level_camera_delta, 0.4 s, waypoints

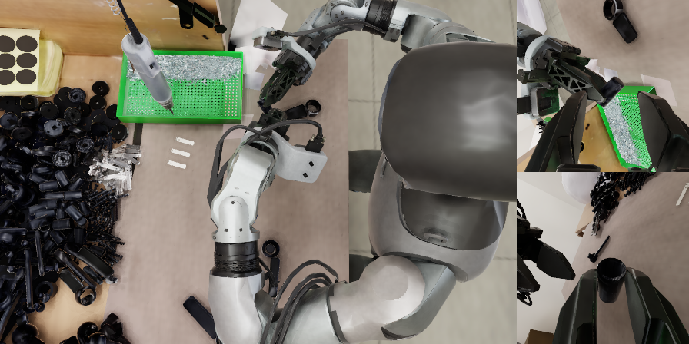R 15 641 284, -60 10 -80, -32 88 35, 18. L 27 607 229, 20 75 63, -36 65 -66, 38. Camera 756, 0 97 24, 100 0 0

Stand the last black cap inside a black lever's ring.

R505495510490501478482 L500499511505519523501
